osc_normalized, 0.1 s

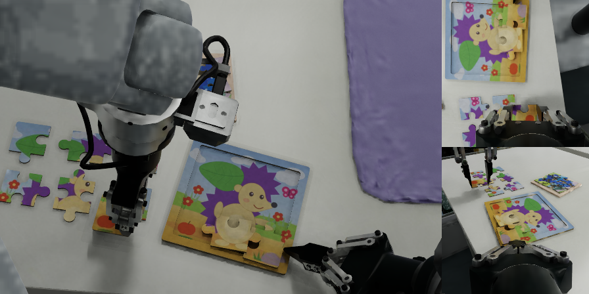R 376 -1 13, 50 65 -57, 80 -60 0, 0. L 411 181 38, -4 3 -100, -96 26 4, 39. Camera 6 195 851, 52 -13 -85, -7 -99 11

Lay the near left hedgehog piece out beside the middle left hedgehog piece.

[0.000, 0.000, 0.000, 0.000, 0.000, 0.000, 1.00, -0.006, 0.086, -0.002, -0.007, -0.002, 0.012, 0.28]
